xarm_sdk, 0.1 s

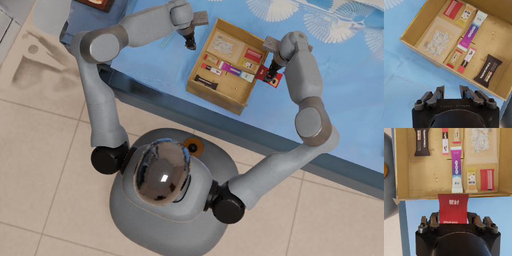R 548 -187 142, -8 10 -99, 99 -9 -9, 56. L 551 139 149, 7 -15 -99, -87 -49 1, 32. Camera -54 -100 1737, 17 7 -98, 38 -93 0
right.set_servo_cartesian([547.8, -186.7, 141.6, -175.1, -5.5, 84.6])
right.set_gripper_position(470)
left.set_servo_cartesian([550.7, 138.5, 148.9, 179.4, -9.7, -60.7])
left.set_gripper_position(268)

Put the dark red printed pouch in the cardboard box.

right.set_servo_cartesian([523.3, -138.5, 148.6, -169.5, -5.9, 85.5])
right.set_gripper_position(410)
left.set_servo_cartesian([551.4, 186.2, 136.6, 180.7, -10.7, -47.0])
left.set_gripper_position(277)
